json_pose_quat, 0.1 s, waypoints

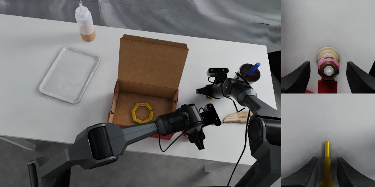R 435 -271 19, 35 6 -93, 18 -98 0, 25. L 237 -190 76, 14 -29 -95, -91 -42 0, 51. Camera -2 14 851, 42 2 -91, 14 -99 5
{"right": {"position": [0.435, -0.271, 0.019], "rotation": [0.016, -0.980, -0.090, -0.180], "gripper": 0.025}, "left": {"position": [0.237, -0.190, 0.076], "rotation": [0.087, 0.831, -0.532, 0.138], "gripper": 0.051}}

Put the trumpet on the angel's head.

{"right": {"position": [0.434, -0.271, 0.020], "rotation": [0.015, -0.979, -0.090, -0.185], "gripper": 0.026}, "left": {"position": [0.238, -0.193, 0.074], "rotation": [0.088, 0.830, -0.533, 0.142], "gripper": 0.052}}
